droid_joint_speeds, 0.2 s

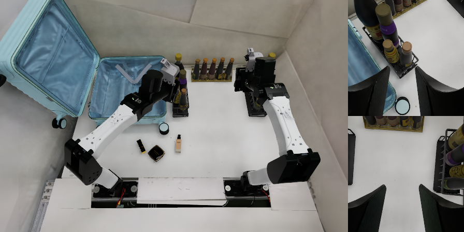R joints 4 82 86 -38 -1 0, 405 -277 281, 82 7 -58, 8 -100 -1, 53. L joints -37 87 81 -18 0 0, 373 29 282, 74 -55 -40, -60 -80 0, 40. Camera -151 26 953, 50 0 -87, -1 -100 -1

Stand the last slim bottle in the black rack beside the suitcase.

[0.00, 0.00, 0.00, 0.00, 0.00, 0.00, 0.44, 0.31, -0.52, 0.18, -0.93, 0.02, -0.02, 0.48]
